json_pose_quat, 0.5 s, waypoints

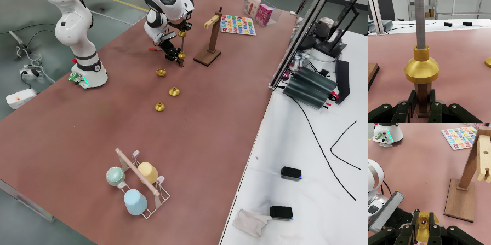R 375 -131 264, -10 70 -70, 99 15 1, 19. L 370 -119 33, 90 -29 -32, -30 -95 1, 25. Camera 848 -1136 859, -22 56 -80, 89 45 7
{"right": {"position": [0.375, -0.131, 0.264], "rotation": [0.290, -0.599, -0.702, -0.252], "gripper": 0.019}, "left": {"position": [0.370, -0.119, 0.033], "rotation": [0.094, 0.804, -0.121, 0.574], "gripper": 0.025}}

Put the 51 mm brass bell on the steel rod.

{"right": {"position": [0.378, -0.125, 0.248], "rotation": [0.282, -0.605, -0.699, -0.257], "gripper": 0.000}, "left": {"position": [0.370, -0.120, 0.034], "rotation": [0.097, 0.805, -0.117, 0.574], "gripper": 0.000}}
